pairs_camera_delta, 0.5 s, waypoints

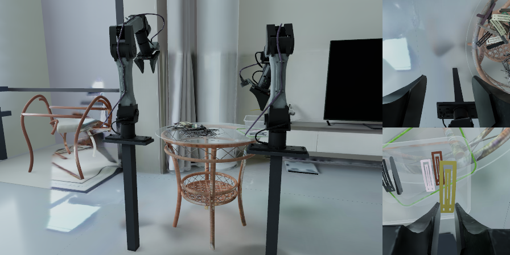R 344 -99 1245, -33 88 34, 35 -21 91, 18. L -229 -304 1353, 17 74 65, 94 7 -32, 59. Camera 252, 0 -98 -18

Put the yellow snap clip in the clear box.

R: position x=+2 y=+63 z=+0 rotation rx=-1.8 ry=-7.2 rz=+0.9 grip=-13 | L: position x=+0 y=+0 z=+0 rotation rx=+0.0 ry=+0.0 rz=+0.0 grip=+1
